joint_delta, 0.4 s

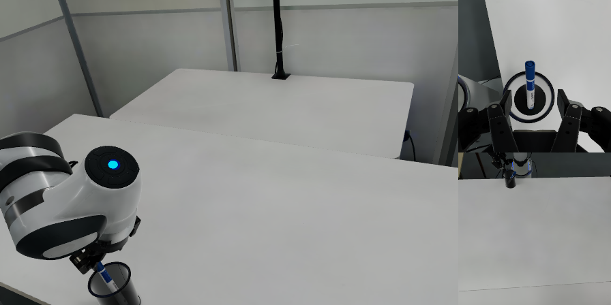R joints 0 -48 -32 -155 8 107 -104, 294 -68 170, 10 51 -85, 98 -18 1, 59. Camera -1 -617 735, 68 48 -55, 50 -86 -13

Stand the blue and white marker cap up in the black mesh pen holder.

R487485511508494474519501
